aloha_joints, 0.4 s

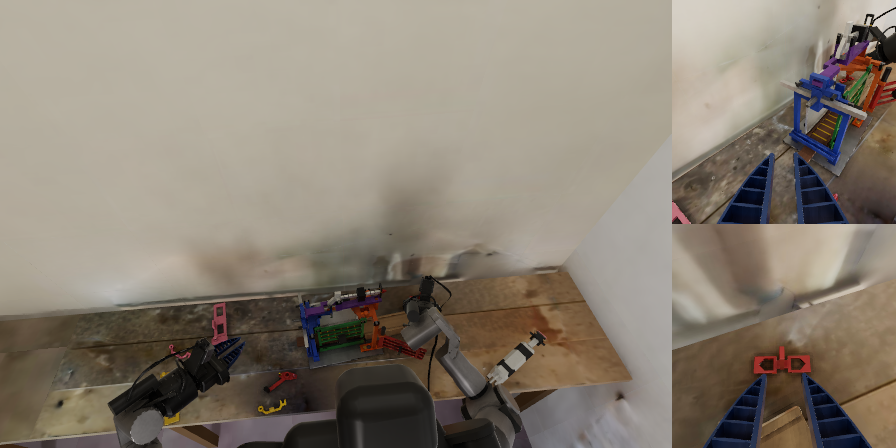R joints -29 -34 16 -115 -6 91 -41, 504 -281 66, 67 -24 -70, -34 -94 0, 30. L joints 10 43 53 -125 110 80 129, 328 302 268, 67 -67 -32, -71 -71 0, 16. Camera -65 41 1203, 65 -4 -76, -9 -100 -3
[0.171, 0.755, 0.931, -2.179, 1.919, 1.396, 2.253, 0.16, -0.498, -0.588, 0.280, -2.001, -0.113, 1.581, -0.717, 0.29]

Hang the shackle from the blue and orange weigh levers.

[0.171, 0.752, 0.931, -2.179, 1.919, 1.393, 2.255, 0.15, -0.507, -0.577, 0.287, -1.919, -0.106, 1.513, -0.721, 0.29]
